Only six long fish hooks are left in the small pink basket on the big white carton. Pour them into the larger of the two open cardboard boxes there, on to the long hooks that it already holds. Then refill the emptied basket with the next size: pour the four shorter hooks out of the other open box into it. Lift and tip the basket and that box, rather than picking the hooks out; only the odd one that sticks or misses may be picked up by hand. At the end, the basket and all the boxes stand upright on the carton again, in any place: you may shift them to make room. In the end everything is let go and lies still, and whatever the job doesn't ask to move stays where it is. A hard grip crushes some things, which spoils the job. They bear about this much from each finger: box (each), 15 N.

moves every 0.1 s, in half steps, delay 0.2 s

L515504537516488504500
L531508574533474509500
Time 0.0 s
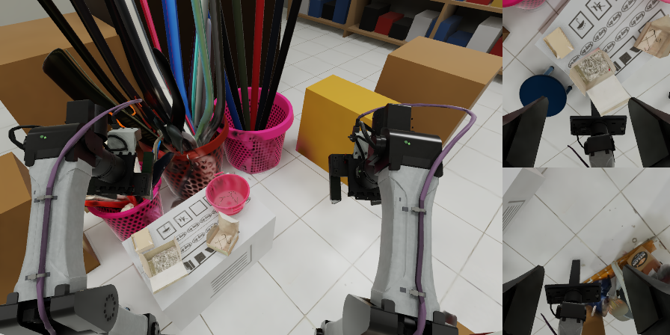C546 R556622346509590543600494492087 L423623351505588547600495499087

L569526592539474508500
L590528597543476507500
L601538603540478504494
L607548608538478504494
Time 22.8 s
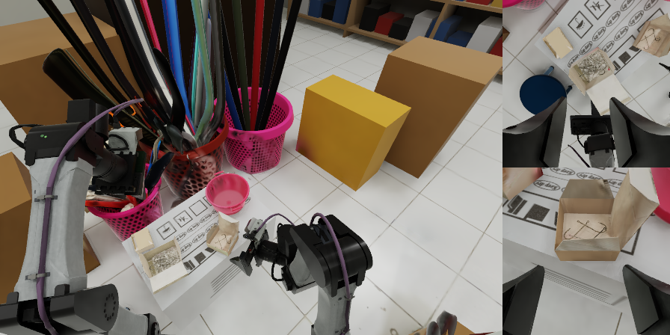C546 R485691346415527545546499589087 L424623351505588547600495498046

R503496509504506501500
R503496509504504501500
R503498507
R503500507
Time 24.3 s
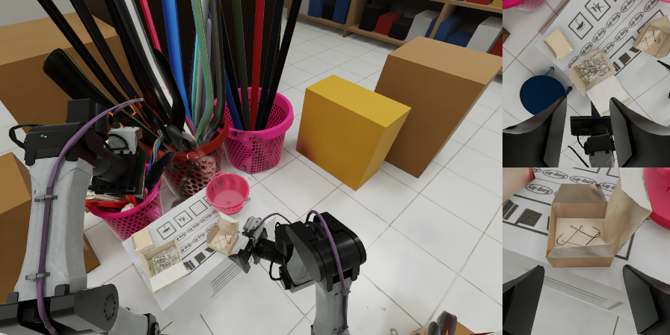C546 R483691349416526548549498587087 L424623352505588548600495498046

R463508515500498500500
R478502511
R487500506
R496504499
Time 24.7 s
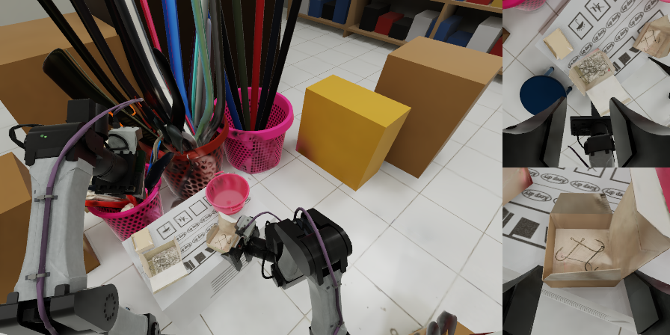C546 R477693351416526547548497588087 L424623352505588548600495498046

R496506497
R496506497
R496506497
R496506497
R497506495
R499506496
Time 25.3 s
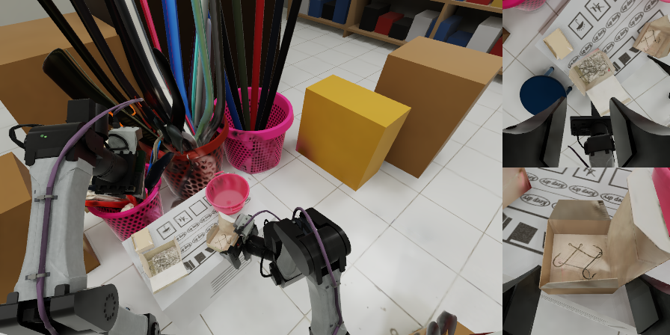C546 R476692352415525547548497588087 L424623352505588548600495499046

R500506498
R500506498
R502506498
R502506498
R500504498
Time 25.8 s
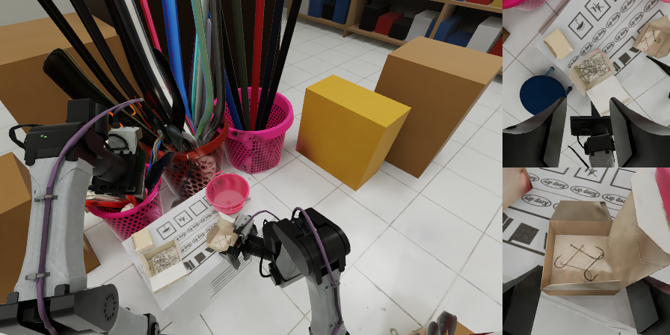C546 R476692352415525547548497588087 L424623352505588548600495499046

hold
hold
hold
hold
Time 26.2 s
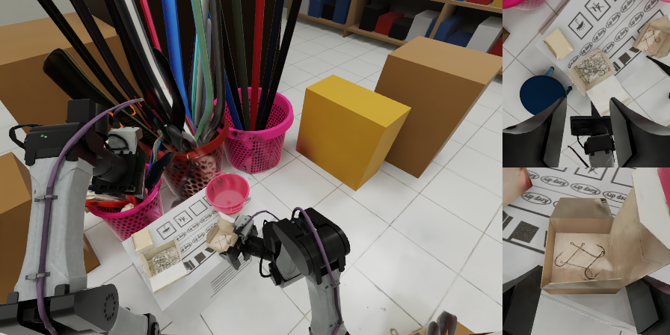C546 R476693351415526547548498588087 L424623352505588548600495499046

hold
R500498500502500500495
R500498500502500500495
R500498500502500500493
R500498500502500500493
R500498500502500500493
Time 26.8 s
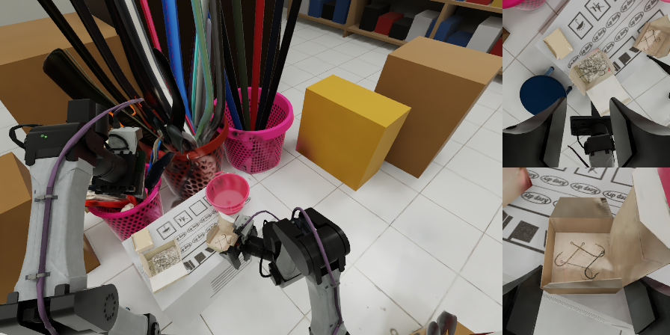C546 R476693351416526547548498588082 L424623352505588548600495499046

R500498500502500500493
R500498500500500500493
R500498500500500500493
R500498500500500500493
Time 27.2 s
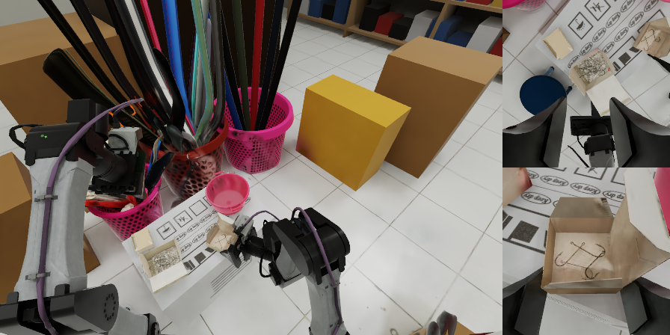C546 R476693351416526547548498588073 L424623352505588548600495499046

R500498500500500500495
R500498500500500500495
R509496497493504491506
R517492495487508482500
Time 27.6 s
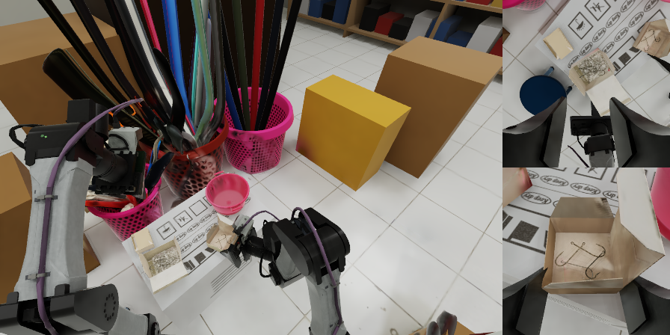C546 R476693351416526547548498588072 L424623352505588548600495499046

R515448508493512477500
R510406524506512477500
R513386532516512472500
R522394530519514467500
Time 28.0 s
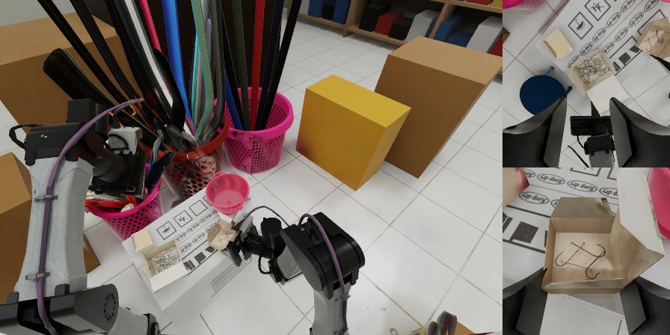C546 R477688352419532549551498586072 L424623352505588548600495499046

R532414527519518458500
R536422530520522452500
R538430544522524447500
R540434553525524443500
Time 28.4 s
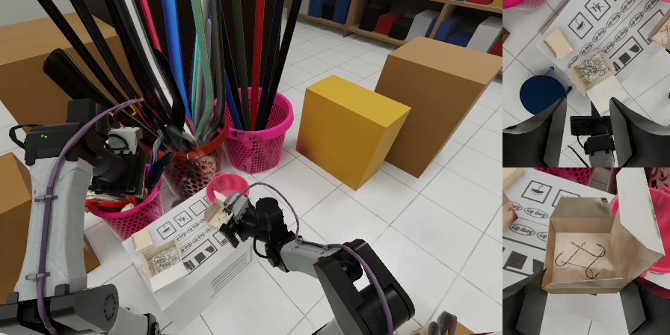C546 R477669358426534559555481581072 L424623352505588548600495499046

R545456562522524439500
R549474564520524436500
R548484570518524436500
R548496570514524433500
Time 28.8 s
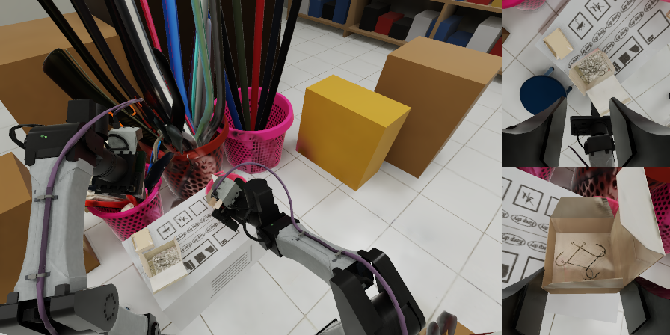C546 R479658367442541571557458571072 L424623352505588548600495499046

R542496569514522435500
R538486567516520438500
R531482561515516444500
R526482555512514447500
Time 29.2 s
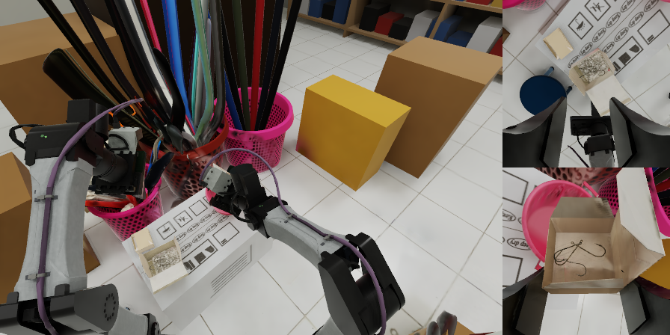C546 R483658379463548579549438561072 L424623352505588548600495499046

R518494539508510459500
R512506526505506468500
R510508512501504478500
R509502507500502486500
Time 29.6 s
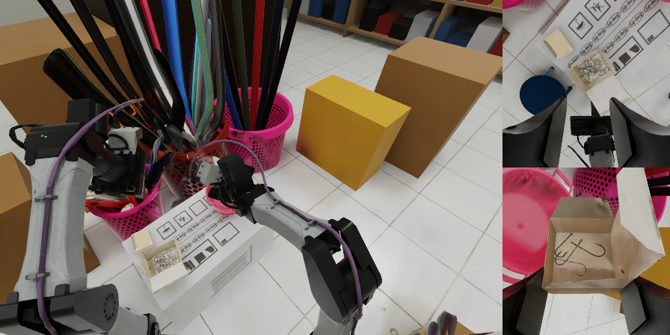C546 R484657387478550584538425555072 L424623352505588548600495499046

R507492507502502490500
R505486507503500492500
R503488507503500494500
R503490507503500494500
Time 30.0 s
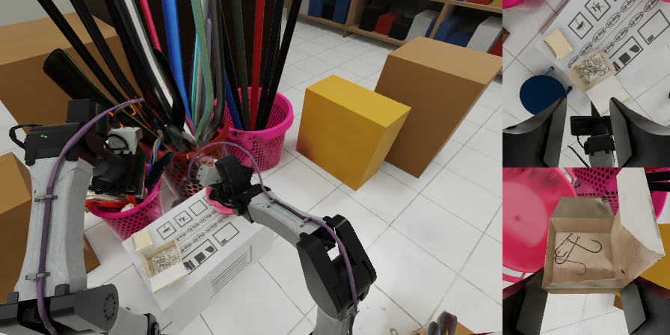C546 R485659388482552583534424555072 L424623352505588548600495499046

R501492504
R502496502
hold
hold
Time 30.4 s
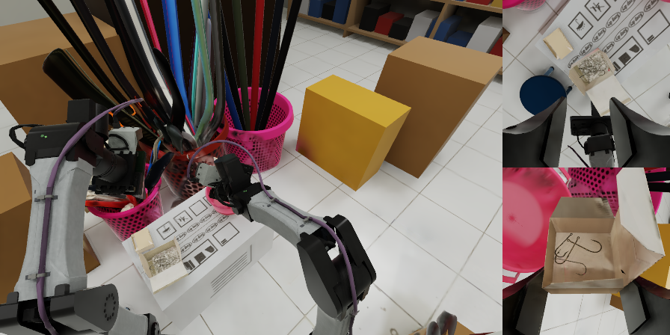C546 R485658388483551584533422554072 L424623352505588548600495499046

hold
hold
hold
hold
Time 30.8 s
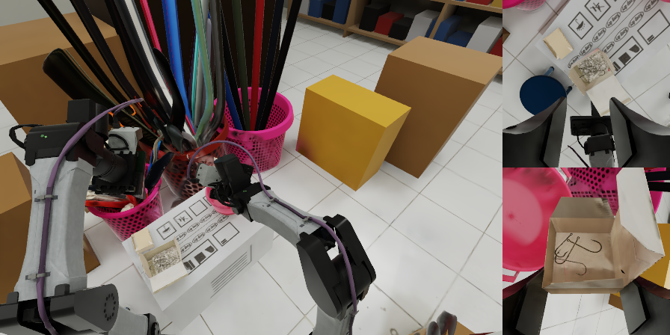C546 R486658388483551584532422554072 L424623352505588548600495499046

R510488514504510476500
R523476524507518453500
R516474527509520441500
R517484519506520436500
R511492510504518436500
R505494507504516436500
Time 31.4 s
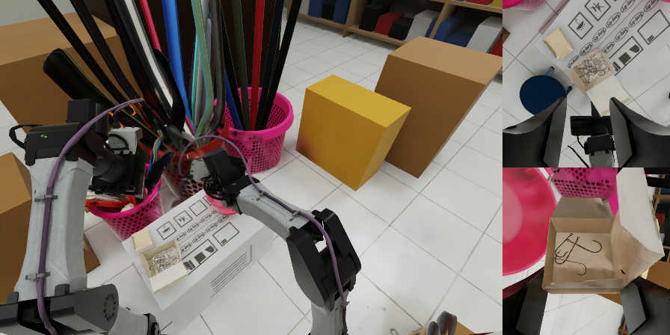C546 R484654393497549587520415548072 L424623352505588548600495499046

R502496500503512440500
R501496496505510444500
R505498495504510448500
R503498494504508450500
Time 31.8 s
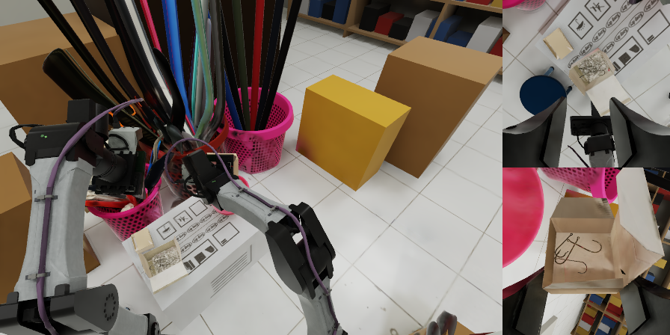C546 R482654395513544589498411545072 L424623352505588548600495499046

R503498496503508454500
R501498496505508456500
R499498496506508458500
R496498497508506459500
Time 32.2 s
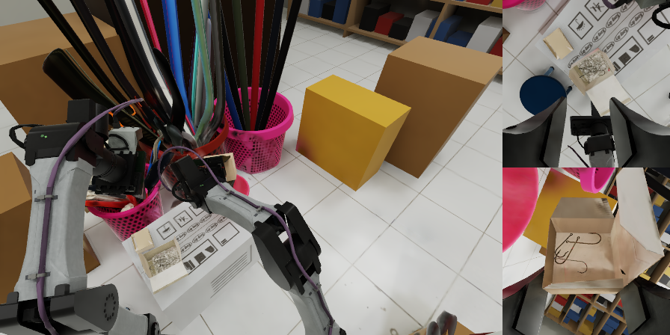C546 R480654395523537590479412542072 L424623352505588548600495499046

R494494499510506461500
R490490502512506463500
R490490502514508462500
R488492502515508458500
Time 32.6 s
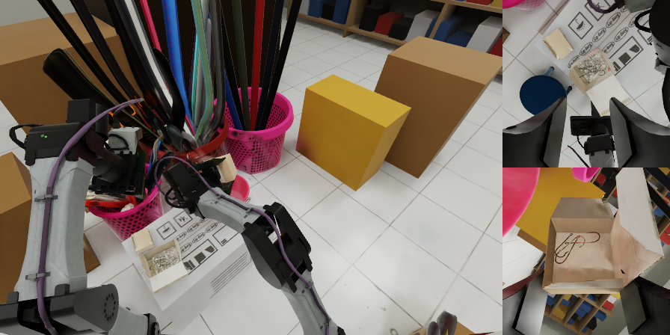C546 R479655394531530590461417541072 L424623352505588548600495499046

R490510496510508451500
R493526491506508446500
R498538490501506452500
R502546490497504457500
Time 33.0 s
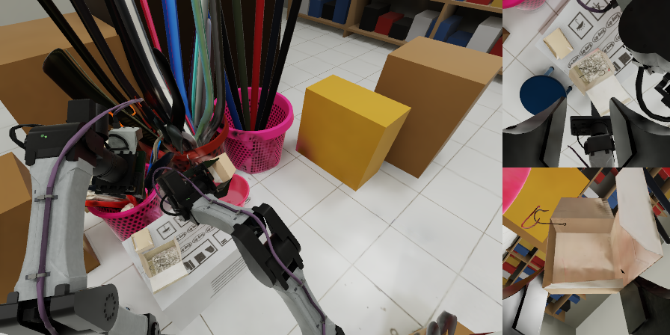C546 R476655395536519591445425537072 L424623352505588548600495499046

R505534495498502471500
R509520495500502484500
R509512495501504492500
R509510495501504496500
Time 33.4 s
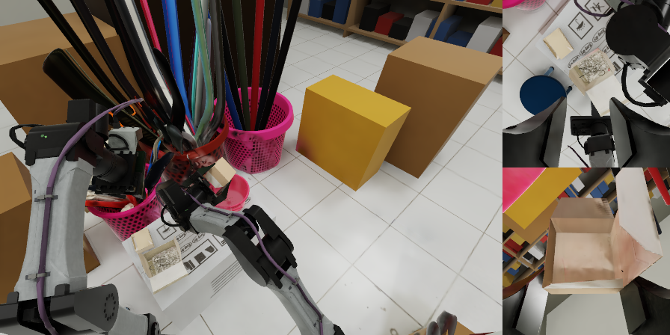C546 R475659394539513591432438538072 L424623352505588548600495499046

R509514495
R509514495
R509514495
R507514497
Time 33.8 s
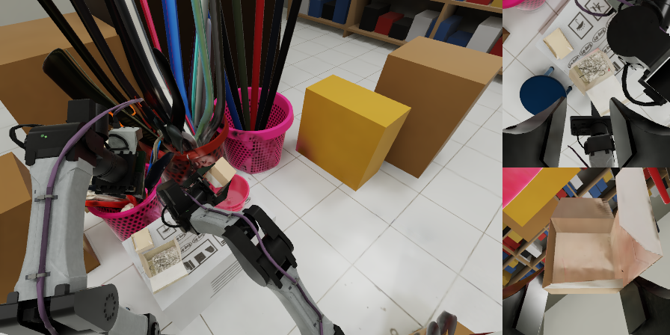C546 R476659394539511591431438538072 L424623352505588548600495499046

R504510499
R502506498
R502504500
hold
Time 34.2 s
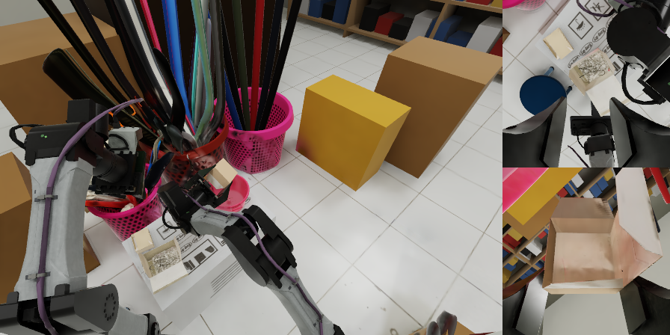C546 R476660394540511591431439538072 L424623352505588548600495499046

hold
hold
R501494504498498526500
R501488506494494550500
R507478509491494569500
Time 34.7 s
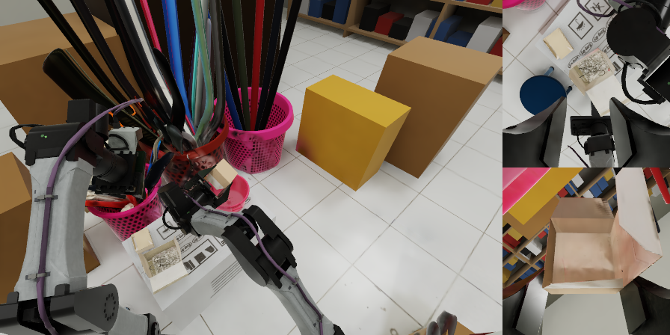C546 R477660393541511591431439538072 L424623352505588548600495499046

R515462508489494581500
R524448504489496585500
R536434502490498590500
R539440498488500589500
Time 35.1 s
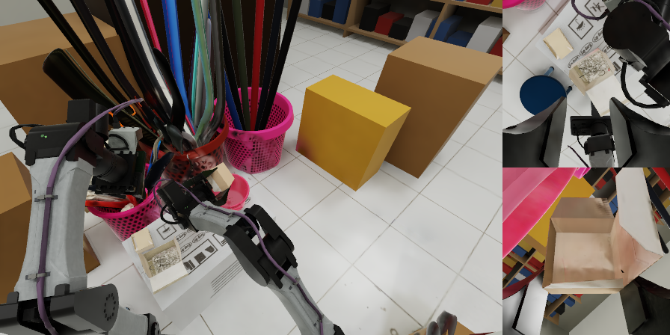C546 R475665394534525591447426541072 L424623352505588548600495499046

R538456492485498585500
R532470489483496584500
R526478488483494584500
R515464492488490589500
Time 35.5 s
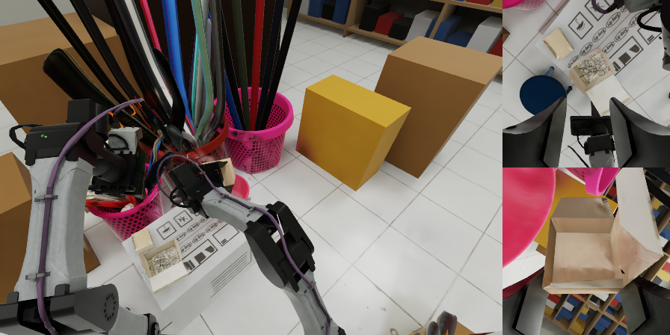C546 R479660395522540589479413545072 L424623352505588548600495499046

R507448493494488592500
R494438485497486595500
R483430479499484597500
R467434463497482597500
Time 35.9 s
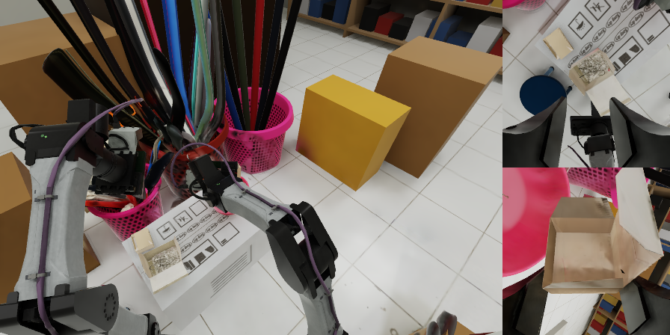C546 R484661393506553584508416553072 L424623352505588548600495499046

R459438449495478596500
R445440435495476594500
R438440428493472594500
R427436422493470594500
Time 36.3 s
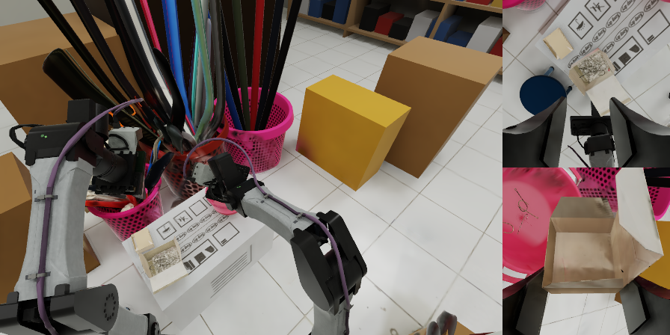C546 R483660386482557580536428559072 L424623352505588548600495499046

R423430419493468594500
R422428417495464594500
R420426417497462595500
R425448422494462590500
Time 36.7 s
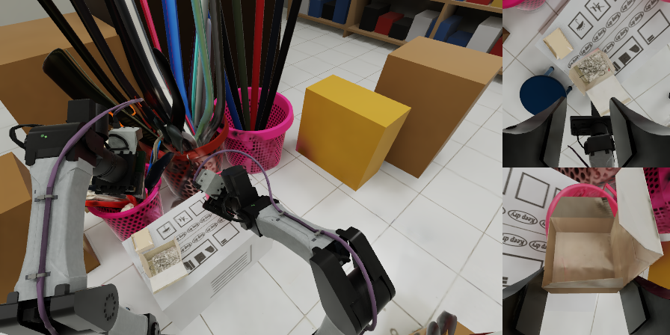C546 R476662373455553572552450569072 L424623352505588548600495499046

R430468428493460584500
R442494440495464574500
R452514454494466566500
R465548466492472553500
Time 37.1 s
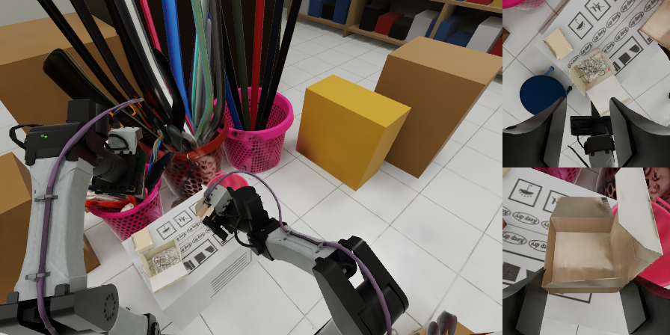C546 R469667360431541560555476580072 L424623352505588548600495499046

R476566474491476543500
R481552481495480534500
R481534489500484528500
R482500501508488524500
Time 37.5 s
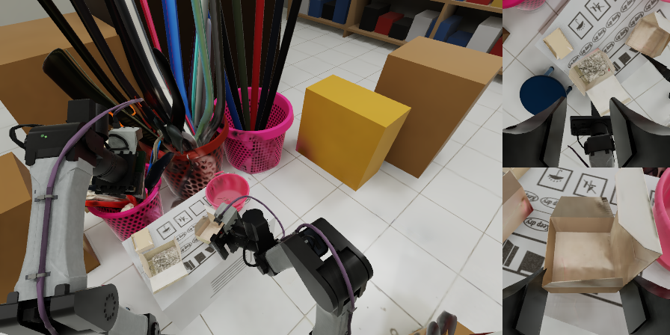C546 R468687353421537549552497585072 L424623352505588548600495499046

R483496505507492517500
R490490502504492513500
R492488499501492508500
R494488497497494508500
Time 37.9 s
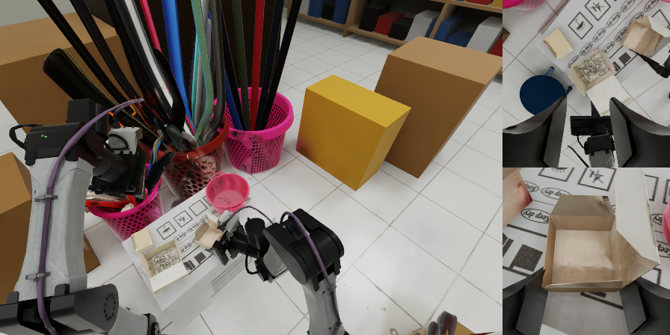C546 R466693353418530548550499587072 L424623352505588548600495499046

R494488497497494506500
R495488495497494506500
R495488495497494506500
R495488495497494506500
R494488497497494506500
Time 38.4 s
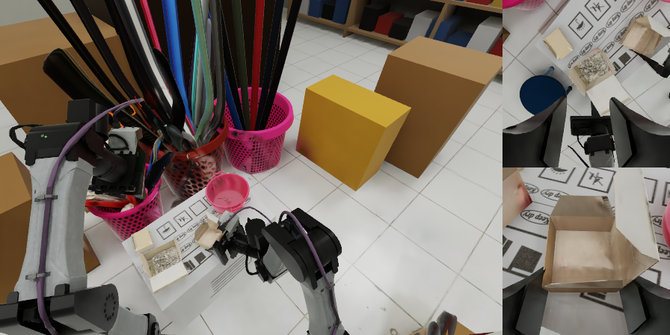C546 R466693353417529548550499587072 L424623352505588548600495499046

R496490499499496504500
R496490501
R497492504
R499492506
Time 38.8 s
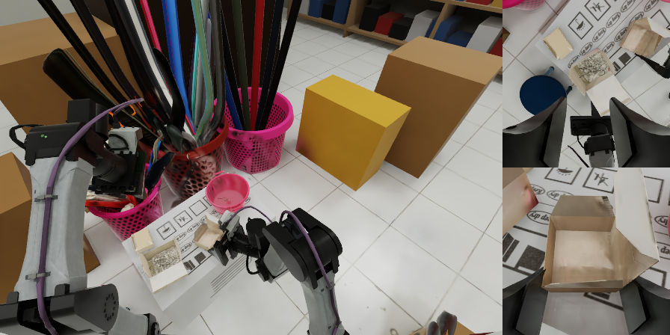C546 R466693352416529545548502588072 L424623352505588548600495499046

R499492506
R499492506
R499494506
R499494506
R501496504
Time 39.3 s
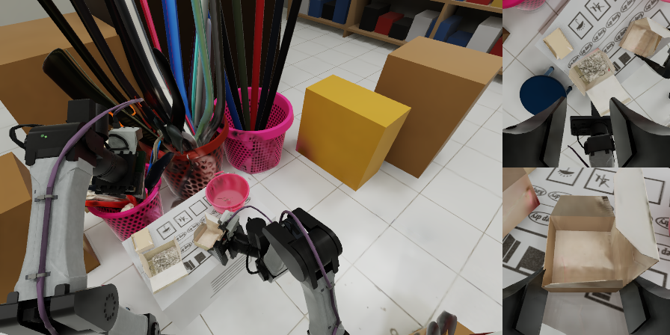C546 R466692352415529545547502588072 L424623352505588548600495499046

R502496502
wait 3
R502506502
R500516502
R500516502502500500515
R500514502502500500515
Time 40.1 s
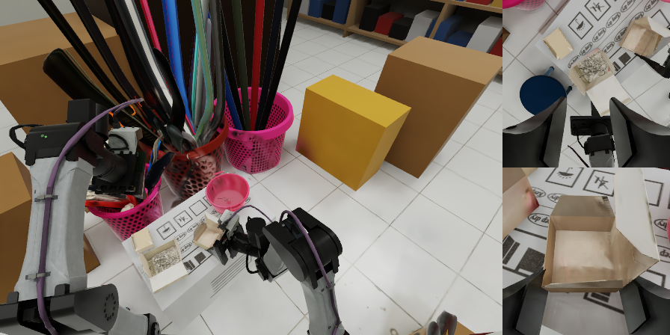C546 R466692353415528545547502588072 L424623352505588548600495499046

R500514500500500500511
R500512500
R500512500
R500512500
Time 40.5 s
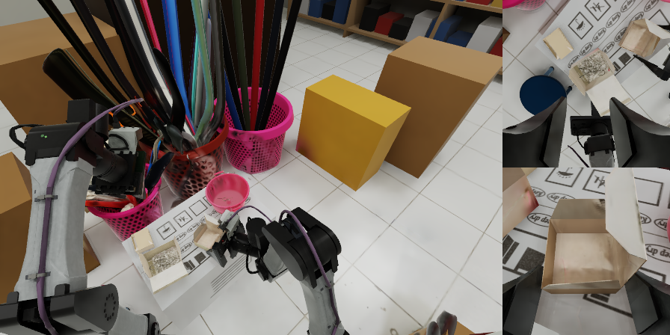C546 R466692353415528545547502588086 L424623352505588548600495499046

R500512500
R500506500
R505480497491498495500
R507452493481496489500
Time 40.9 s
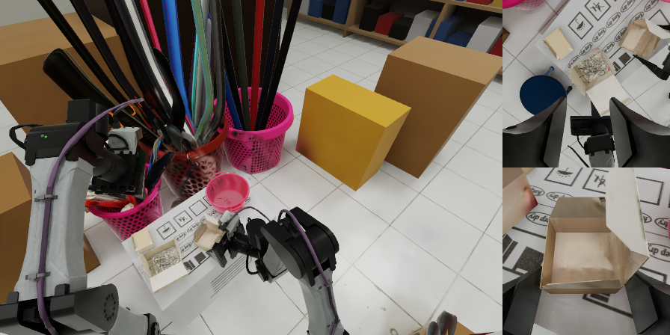C546 R465693353415527545547501588086 L424623352505588548600495499046

R509392493487494492500
R509340491498490498500
R540362464496490497500
R571416436489490492500
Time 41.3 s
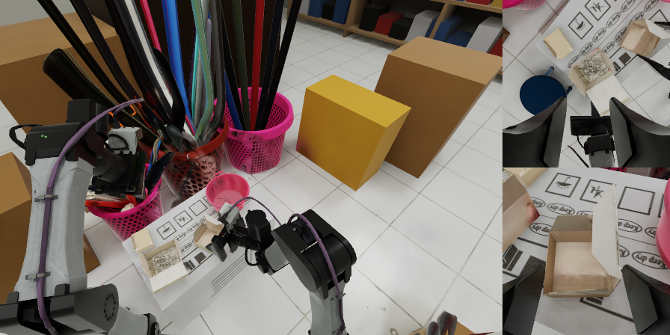C546 R466682355415528545548502588086 L424623352505588548600495499046

R585458436485498490500
R579472446487502492500
R547492459489500492500
R524508465489496494500
